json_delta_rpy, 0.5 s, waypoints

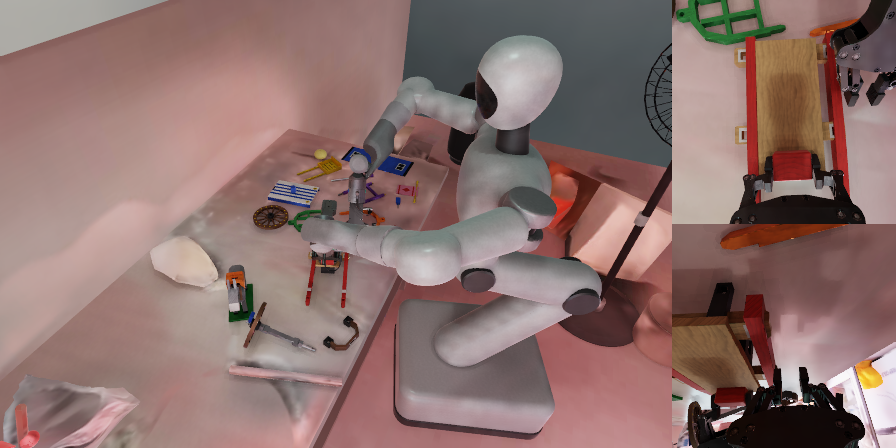R 398 -7 65, -2 50 -87, -100 -4 0, 19. L 477 76 65, 2 -50 -87, -100 -4 0, 40. Camera 349 975 1016, 8 -74 -66, -99 -11 0

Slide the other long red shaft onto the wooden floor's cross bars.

{"right": {"position": {"x": -1.1, "y": 0.9, "z": -15.2}, "rotation": {"roll": 0.1, "pitch": 0.0, "yaw": -0.1}, "grip": 0.25}, "left": {"position": {"x": 0.3, "y": 0.2, "z": 0.0}, "rotation": {"roll": 0.0, "pitch": 0.1, "yaw": 0.0}, "grip": 0.00}}
